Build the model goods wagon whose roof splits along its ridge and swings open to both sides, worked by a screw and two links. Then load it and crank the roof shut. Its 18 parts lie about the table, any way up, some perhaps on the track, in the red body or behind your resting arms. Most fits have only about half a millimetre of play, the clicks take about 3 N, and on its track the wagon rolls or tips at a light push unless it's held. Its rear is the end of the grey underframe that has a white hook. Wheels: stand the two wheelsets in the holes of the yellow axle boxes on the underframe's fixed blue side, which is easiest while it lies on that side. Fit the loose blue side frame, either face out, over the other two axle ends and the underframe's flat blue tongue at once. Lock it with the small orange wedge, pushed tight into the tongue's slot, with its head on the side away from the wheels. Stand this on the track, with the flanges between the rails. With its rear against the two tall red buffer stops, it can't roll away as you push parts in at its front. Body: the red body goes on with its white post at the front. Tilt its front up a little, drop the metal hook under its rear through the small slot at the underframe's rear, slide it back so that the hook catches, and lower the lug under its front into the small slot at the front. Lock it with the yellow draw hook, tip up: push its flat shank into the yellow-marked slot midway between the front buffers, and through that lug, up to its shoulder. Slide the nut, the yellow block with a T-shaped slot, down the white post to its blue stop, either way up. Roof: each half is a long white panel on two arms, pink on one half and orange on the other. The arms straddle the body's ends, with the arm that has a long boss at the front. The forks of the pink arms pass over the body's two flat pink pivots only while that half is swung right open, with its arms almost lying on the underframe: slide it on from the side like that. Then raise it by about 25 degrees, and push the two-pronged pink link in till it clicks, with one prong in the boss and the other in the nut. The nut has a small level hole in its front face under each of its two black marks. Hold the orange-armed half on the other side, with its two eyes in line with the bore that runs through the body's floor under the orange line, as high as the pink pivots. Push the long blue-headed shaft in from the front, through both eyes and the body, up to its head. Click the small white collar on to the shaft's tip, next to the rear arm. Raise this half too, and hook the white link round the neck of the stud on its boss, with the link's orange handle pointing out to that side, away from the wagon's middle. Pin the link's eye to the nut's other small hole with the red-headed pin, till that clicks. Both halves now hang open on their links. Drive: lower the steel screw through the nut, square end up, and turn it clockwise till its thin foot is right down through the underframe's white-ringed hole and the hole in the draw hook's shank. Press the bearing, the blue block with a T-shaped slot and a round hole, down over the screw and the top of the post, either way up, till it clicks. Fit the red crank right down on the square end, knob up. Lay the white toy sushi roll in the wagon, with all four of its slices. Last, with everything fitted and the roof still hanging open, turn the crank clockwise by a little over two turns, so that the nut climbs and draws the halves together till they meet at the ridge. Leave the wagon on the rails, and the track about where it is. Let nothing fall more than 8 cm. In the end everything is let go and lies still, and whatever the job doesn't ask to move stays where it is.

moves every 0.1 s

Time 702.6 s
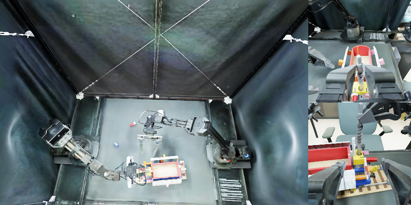C564 R495760297497516401400498503061 L495753273592537509491499600010

L499511505
L499508504
L499505503500499501491
L499505503
L499507503
L499507503
L499507503
L498507502
L498507503
L499506502
